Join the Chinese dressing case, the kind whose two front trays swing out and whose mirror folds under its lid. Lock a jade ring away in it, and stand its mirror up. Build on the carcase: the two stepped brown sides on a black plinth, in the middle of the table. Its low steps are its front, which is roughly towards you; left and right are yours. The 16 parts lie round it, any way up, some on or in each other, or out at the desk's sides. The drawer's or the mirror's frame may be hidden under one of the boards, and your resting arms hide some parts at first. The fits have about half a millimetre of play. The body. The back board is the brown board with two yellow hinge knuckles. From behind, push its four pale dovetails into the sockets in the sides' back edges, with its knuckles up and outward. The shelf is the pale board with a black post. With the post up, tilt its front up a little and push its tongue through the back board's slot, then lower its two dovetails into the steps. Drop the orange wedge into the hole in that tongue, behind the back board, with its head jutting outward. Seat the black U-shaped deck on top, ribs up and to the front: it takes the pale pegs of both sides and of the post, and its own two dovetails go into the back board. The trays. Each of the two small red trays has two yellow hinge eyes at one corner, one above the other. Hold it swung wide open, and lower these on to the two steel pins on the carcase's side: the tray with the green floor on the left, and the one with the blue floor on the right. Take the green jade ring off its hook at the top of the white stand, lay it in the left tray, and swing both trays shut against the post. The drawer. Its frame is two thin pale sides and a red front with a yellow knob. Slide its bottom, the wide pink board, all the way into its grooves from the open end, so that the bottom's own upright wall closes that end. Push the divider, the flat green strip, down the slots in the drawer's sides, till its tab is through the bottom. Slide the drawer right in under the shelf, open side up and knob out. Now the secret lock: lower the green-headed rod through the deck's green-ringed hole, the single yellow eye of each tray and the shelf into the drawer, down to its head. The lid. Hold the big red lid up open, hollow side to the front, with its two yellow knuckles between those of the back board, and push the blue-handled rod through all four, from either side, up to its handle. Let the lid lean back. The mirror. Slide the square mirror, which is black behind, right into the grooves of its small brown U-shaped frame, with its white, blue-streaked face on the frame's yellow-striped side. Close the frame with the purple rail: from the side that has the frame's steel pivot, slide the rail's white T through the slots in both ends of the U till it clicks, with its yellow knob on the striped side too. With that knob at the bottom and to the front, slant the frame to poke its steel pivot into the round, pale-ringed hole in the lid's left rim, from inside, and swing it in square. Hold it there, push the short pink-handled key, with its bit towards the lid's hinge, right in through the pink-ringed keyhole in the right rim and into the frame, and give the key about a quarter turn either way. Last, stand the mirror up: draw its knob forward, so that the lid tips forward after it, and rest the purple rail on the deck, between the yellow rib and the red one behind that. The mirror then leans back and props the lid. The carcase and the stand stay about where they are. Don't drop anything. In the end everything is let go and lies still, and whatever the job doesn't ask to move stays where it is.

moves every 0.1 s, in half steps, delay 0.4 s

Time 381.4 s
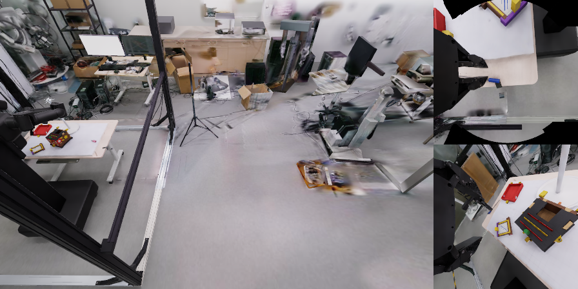C548 R032868627444582513533537413108e143801625 L000927644501600491400502508026e000802603

L486500511504504501500
L486500511504504501500
L490500507
L496498504
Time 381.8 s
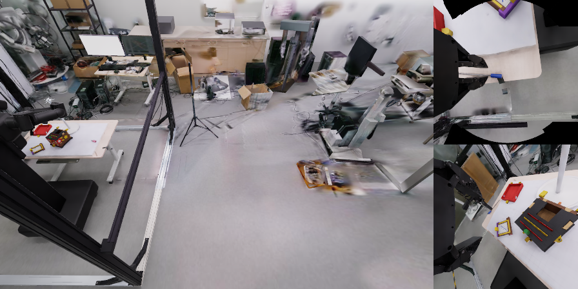C548 R032868627444582513533537413108e143801625 L000928645501600494401501513026e000802602

L497498503
L497498503
L497498503
hold
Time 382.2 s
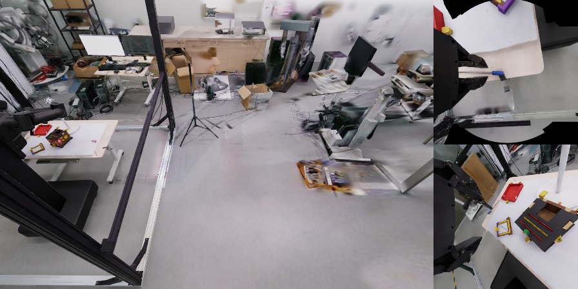C548 R032868627444582513533537413108e143801625 L000928646500600495401501515026e000802602

hold
L499508504
L500516506503502500500
L501520504
L501518501
L501512501
L503512500
L501514499
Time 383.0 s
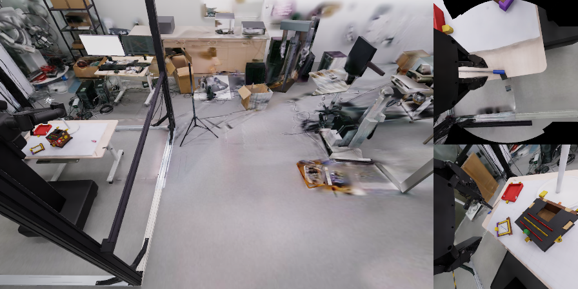C548 R032868627444582513533537413108e143801625 L000930647500600497401500516026e000803602

L501516499
L501510499500500500474
L503506497500500500474
L501502499500500500482
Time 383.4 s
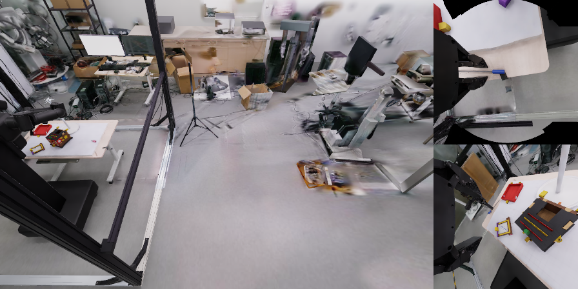C548 R032868627444582513533537413108e143801625 L000933648500600497401500516026e000804603

hold
hold
hold
hold
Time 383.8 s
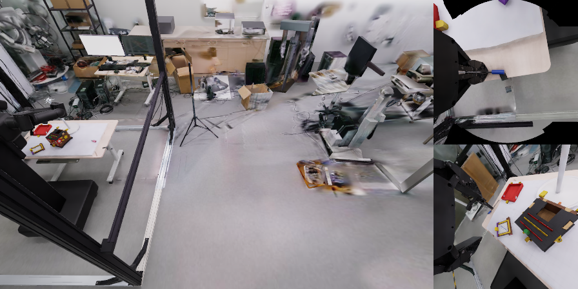C548 R032868627444582513533537413108e143801625 L000934648500600497401500516005e000805603

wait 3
R525502508513496507484 L504474499
R550504518525490514484 L508446497
R564512515525490511471 L530438504501488499496
R555512510521492507478 L552446507503478494496
R542508508518494507486 L559456503501480493496
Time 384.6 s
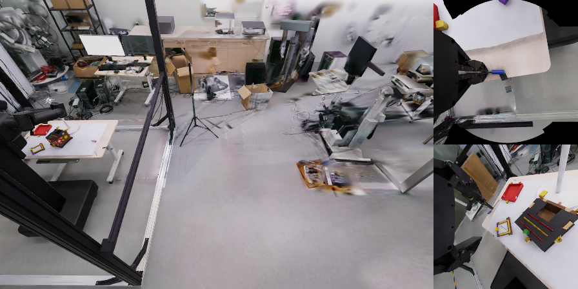C548 R033867627441579515533541415106e147800624 L000933646499600496401500516005e000804602

R535506507518496507488 L552460498501480496496
R531508503520498506492 L561460498503478494496
R528508500521496504494e516466499 L564462496503478494496
R518506496511496503500e500460511 L537476497501488496496
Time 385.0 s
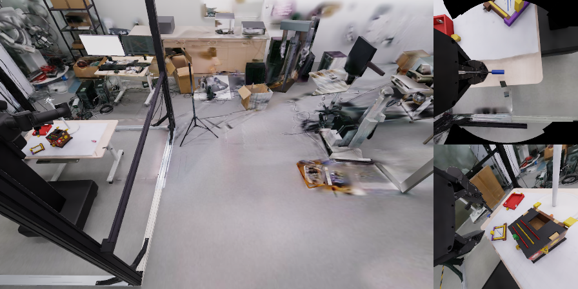C548 R043869630434571525535558426077e161795618 L000922646502600496400502504005e000799599

R517504500514498500493 L540478497501486496496
R513502501521500504493 L552470496501478496496
R514508491521498504495 L565464494500478494496
R518512490520498503492e482484518 L564464493500478494497
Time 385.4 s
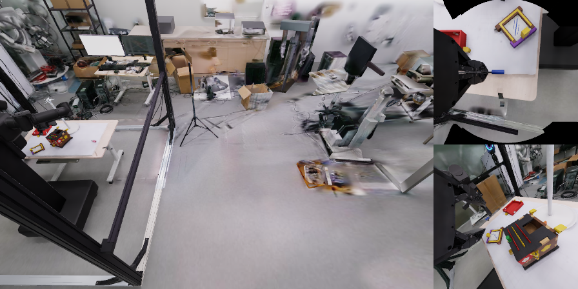C548 R048870631431565532533568434070e166792615 L000916645506600498401505491005e000797594

R517510491521498501494e473480527 L565464494503476494497
R517506494524496501495 L564466493503476494497e490504473
R516506493523498503492 L565466491500478494497e491506477
R517512491520498503493e470508518 L568466491500476494497
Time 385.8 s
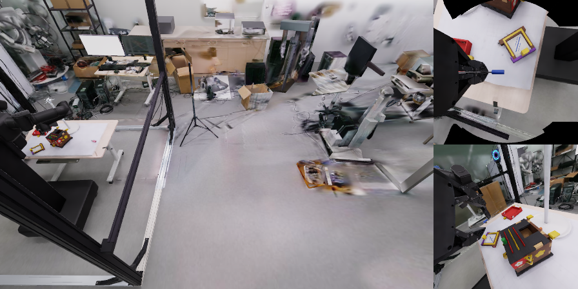C548 R051870631428555543530580448061e164790616 L000908644509600500405508471005e000797590

R513510487520498503495e463506523 L565466494503476494496
R517510494524498501492 L564466493503478494496
R516510493523498503493 L565466491500478494497
R517512491520498503495 L566466493500478494496
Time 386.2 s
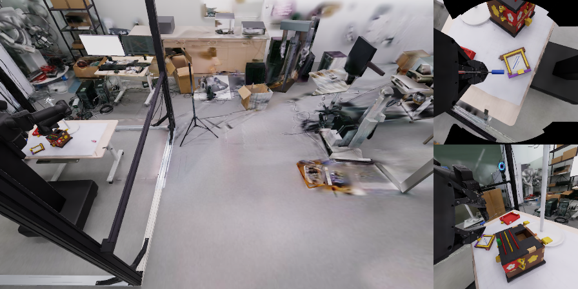C548 R053870630426546549528588461054e160791619 L000903643511599502411511457005e000797587

R514510491521498504492e470524510 L568466494503478494496
R516510493523498503494e469530509 L572466493501478493496
R514512491521498501495 L571466491501478493496
R514510491523498503492 L571466494503478494496
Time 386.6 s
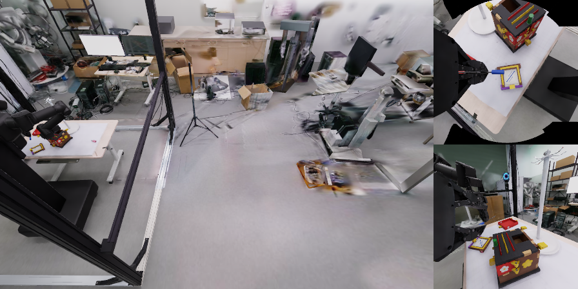C548 R056871630425535556526594477047e155795622 L004896641514599505420514441005e000798585

R514510491523498503493 L572466490501478493496
R516512493520498503495e477532497 L574464491501478493496e526540517
R516510493521498504493e475530497 L569464493500478494496e533546521
R513508496524498504494 L574466491501478493496
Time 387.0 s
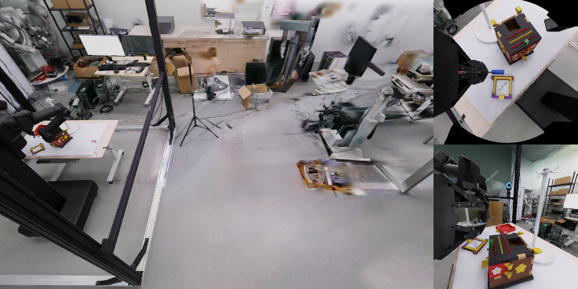C548 R059871629423522560523597494040e150801622 L017890640516598509433517428005e000801588

R513510493520498503495 L566468493501480493496
R508508494513500501500 L547480493500490494496
R506504497e483506506 L535484496501492496496
Re477496514 L533484498501488499496
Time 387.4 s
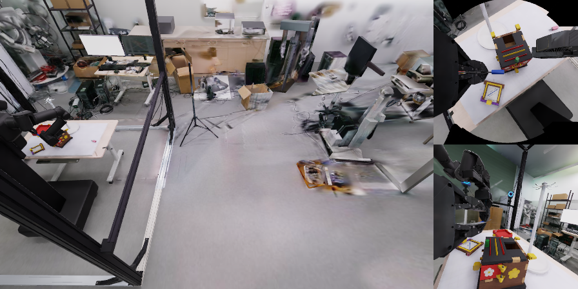C548 R062872628422510562520597510032e147807621 L030883639517598512447520417005e000808592

R493494504 L535482496500490497496
R496496504 L530484498503492497496
R499498504 L521488501503494497496
R499498504e489494509 L521490499
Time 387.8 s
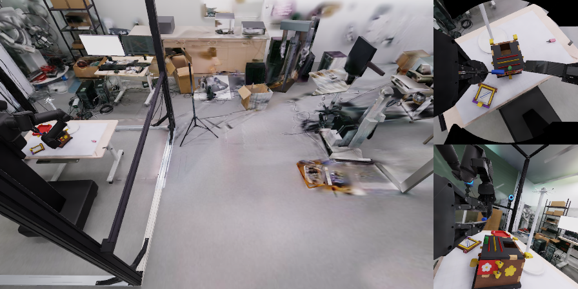C548 R063874627422506562520597515031e146811620 L038879638518597514456521413005e000813596

R499498504e487494510 L516490501501496499496
R496496504 L517490503501494499496
R499496504 L517490500
R500496503 L516490501501498499496
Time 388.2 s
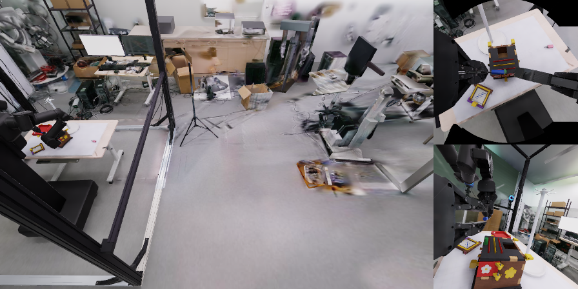C548 R063874627422506562520597515031e144810621 L043877637519597515460522411005e000816600

R499498501 L507494504
L504496504
L503498503
L503498503
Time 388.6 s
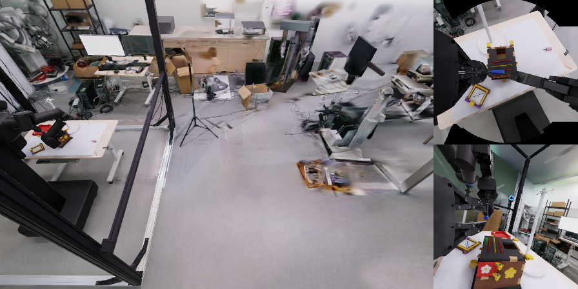C548 R063873627422506562520597515031e143810621 L045876637519597516464522409005e000816602

L503496503
L501496504
L501496504
L501498504
L501498504
L501498504
L501496504
L501496504
L501498504
R487500510
R479500516499498499500
R476498518
R483496517
R487498513
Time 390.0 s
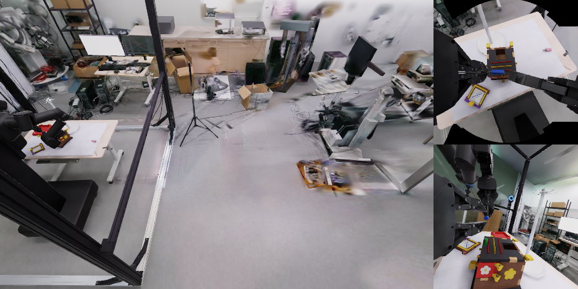C548 R062874628422506562520597515031e142809622 L046876637520597516464522410005e000817603

R489500511
R487500510
R487500510
R489500511
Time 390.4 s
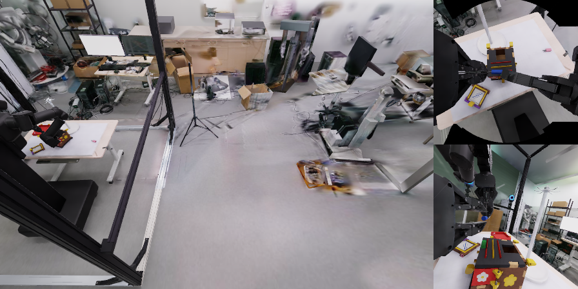C548 R058873630421506561520597515031e139808623 L046876637520597516464522410005e000817603

R492500509
R496498504501500499469
R499500501501500499469
R500500500500500500479
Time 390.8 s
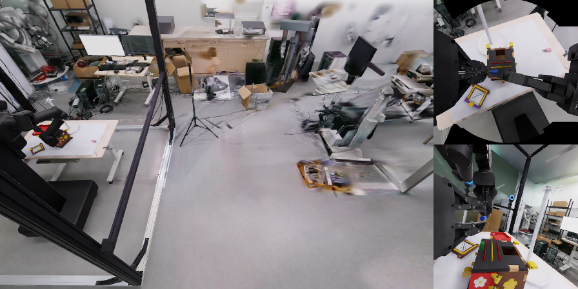C548 R056873632421507561520597515031e138808624 L046875637520597516464523410005e000817603

R500500500500500500487
R500500500500500500487
R500500500500500500487
hold
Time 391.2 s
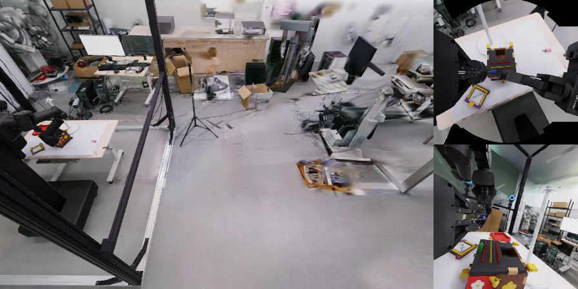C548 R055873633421506561520597516014e137808624 L046875637520597516464523410005e000817603

hold
hold
hold
L500500500500500500518
L500500500500500500518
L500500500500500500515
L500500500500500500506
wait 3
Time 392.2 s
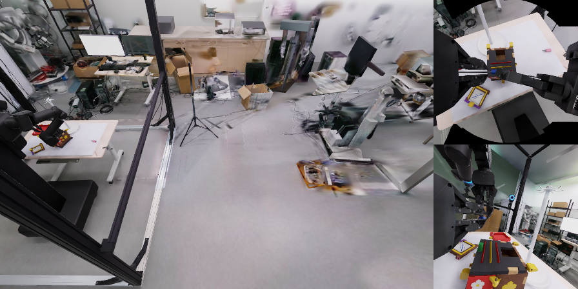C548 R055873633421506561520597516014e137808624 L046875637520597516464523410020e000817603

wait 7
R525508506497498503490 L486484503499496501500
R550514510496498504490 L473468504
R572520515497498503490 L459494521497492503500
R574520514497498503490 L453528533496490504500
R576520517497498503490 L449546537494488506500
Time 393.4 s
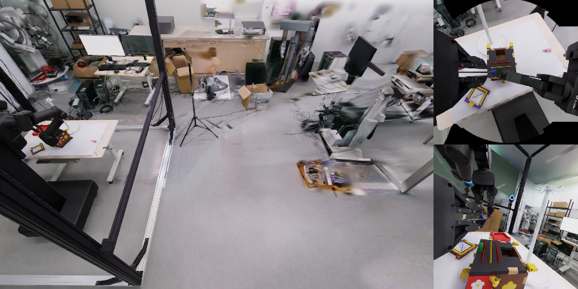C548 R056873633421506561518597515014e138807624 L045875637519597516464522409021e000816602

R575518515497498503490 L449548534494486506500
R576520517497498503490 L451548536494486506500
R575520515497498503490e520482497 L449548534493488504500
R575520515497498503490e518484496 L448548536493488504500
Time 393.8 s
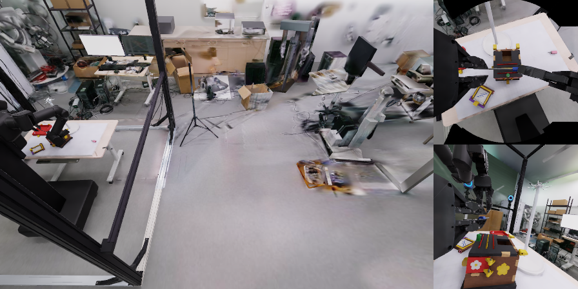C548 R070877635420505559514598512014e144802624 L038877643517597515468520407021e000814600

R575520515496496501490 L448546536494488506500
R575520515496498501490 L449546534494488506500
R575520515497498503490 L449548534494488506500
R574520514496498504490 L449548534493488504500
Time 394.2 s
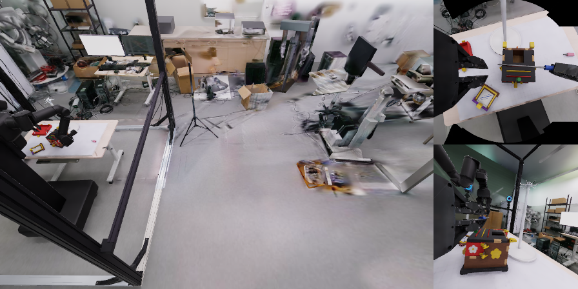C548 R084881638419503558511599509014e150799623 L029886650513598512476515404021e000815598

R575522513496498504490 L453546533493488504500
R575520513496498504490 L452546534496488504500
R576522511496498504490e532512473 L456546533496488504500
R575520510497496503490e527516476 L453548533493488504500
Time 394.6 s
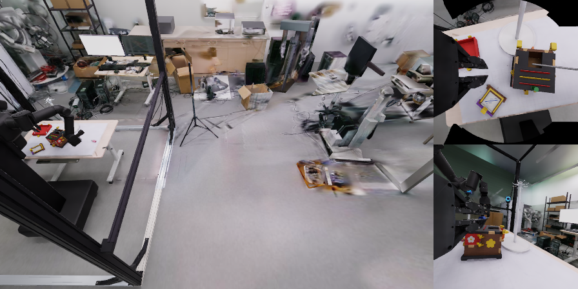C548 R098885641417503556507600506014e154798621 L019895658509599509482511402021e000816597

R575522513497498503490 L455546534493488504500
R569522513496498504490 L451546536494488506500
R565522508494498503490 L456540533496490504500
R545514503 L472526520497492503500
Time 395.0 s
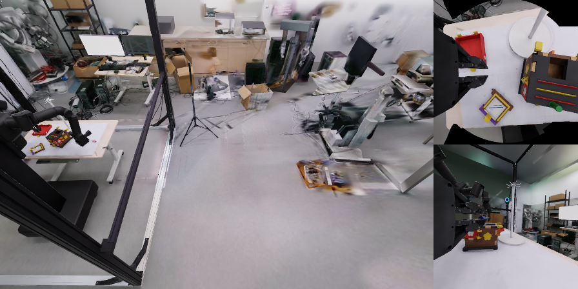C548 R113888644416501555503600503014e158801617 L011904665506600506490507401021e000818599

R523518508 L477520517497494503500
R513520516 L480522517496494501500
R509520517 L476522516497494503500
R506518514 L479516513
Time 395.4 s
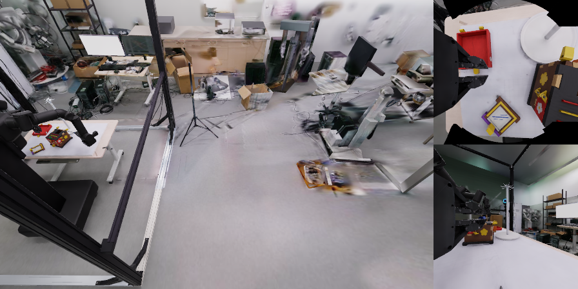C548 R124892647416499554500600502014e159806614 L002912671502600503497504400021e000819601

R503514511499498501490 L484512510499496501500
R501512510 L487512507
R503510508 L490510507
R501508507 L490510507499498501500
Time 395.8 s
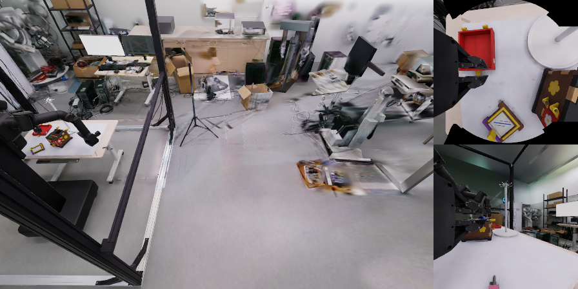C548 R127896650415500553501600500014e158810612 L000916674501600502500502400021e000820603

R503508508 L489510509
R503508508 L492508506499498501500
R501506504 L493506501
hold
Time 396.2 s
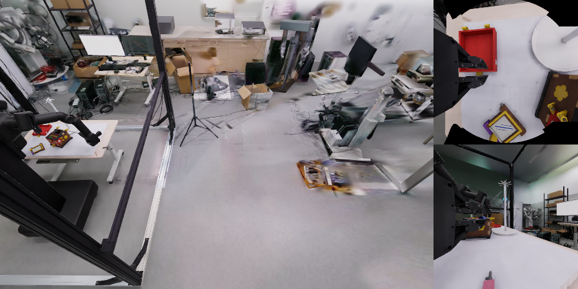C548 R127898651415501553501600500014e157813611 L000918676500600501501501400021e000820604

hold
hold
hold
L500516497
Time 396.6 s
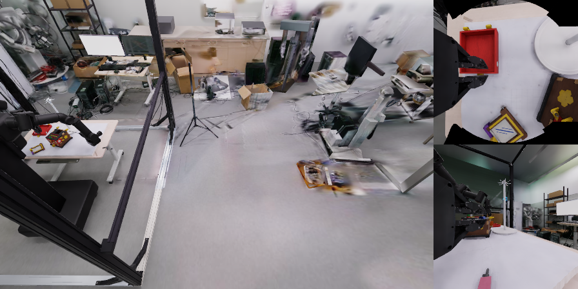C548 R128899652415500552501600500014e157815610 L000919677500600501502501400021e000821605

L500526497499500499500
L501530496
L499526496
L500518494
L500516494
L500518497
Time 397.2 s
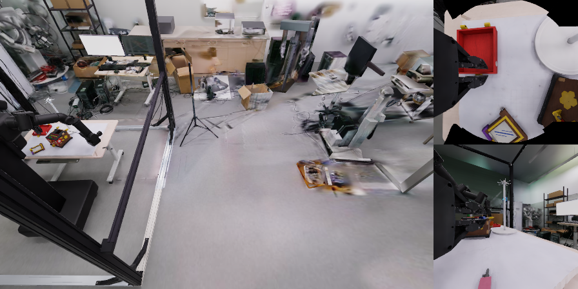C548 R128899652415500553500600500014e157815610 L000922677501600501502501400021e000821605

L500518497
L499518496
L499514496
L500508494497500500479
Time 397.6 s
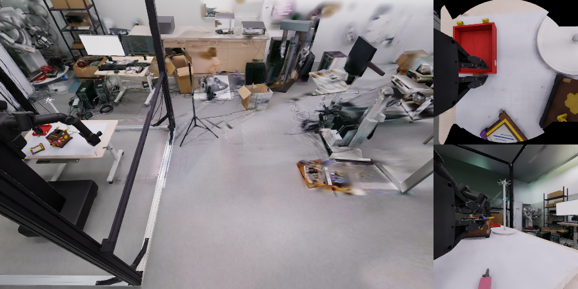C548 R128899652415500553500600500014e157815610 L000926677501600501502501400021e000823605

L500504497499500499479
L500502497500500500486
hold
hold
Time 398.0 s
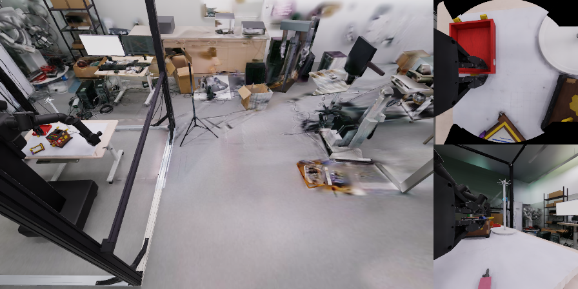C548 R128899652415500553500600500014e157815610 L000928676501600500502500400015e000823605

hold
hold
hold
hold
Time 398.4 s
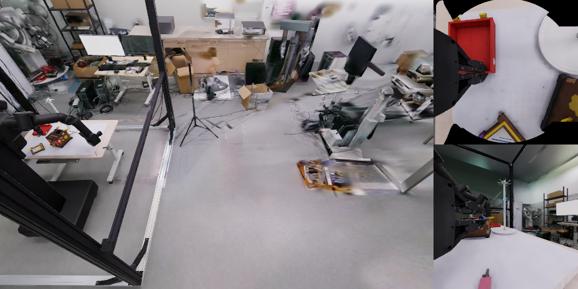C548 R128899652415500553500600500014e157815610 L000928676501600500502500400006e000823605

hold
L497472497499500499496
L497444494
L494426483493506487496
L494424472487510476496
L483426463486512472496
L484426459484512470496
L486428455484512470496
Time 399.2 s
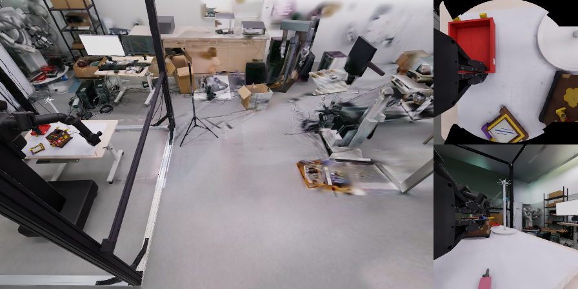C548 R128899652415500553500600500014e157815610 L000918671507600494499494400006e000819602

L486432455484512470496
L490436462483506472496
L494440469483500475496
L501444476483494477496
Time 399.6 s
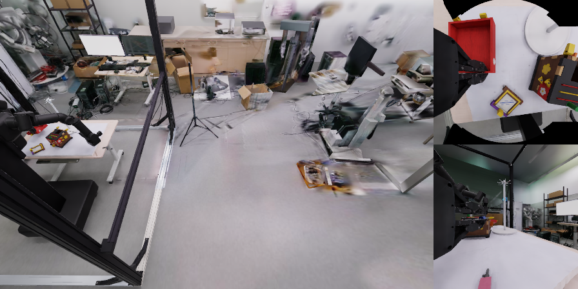C548 R128899652415500553500600500014e157815610 L000906662525595482489484402006e000814598

L506448480483490477496
L514452489482482479496
L517456494480478483496
L523460500482474484496
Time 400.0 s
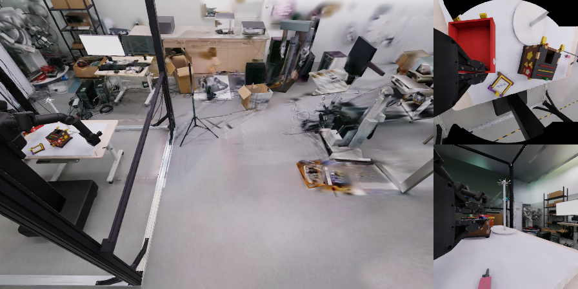C548 R128899652415500553500600500014e157815610 L000894654542585469483474405006e000810595

L527460501480472483496
L527460501479472485496
L527458501480474486496
L527458501482474484496
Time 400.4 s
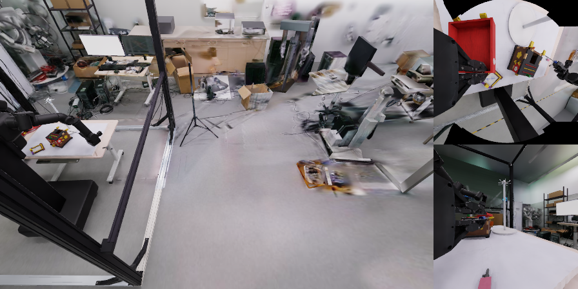C548 R128899652415500553500600500014e157815610 L000885651559573465493462408006e000809593

L527458501480472483496
L527460501480472483496
L527460501482474484496
L527460501480474486496
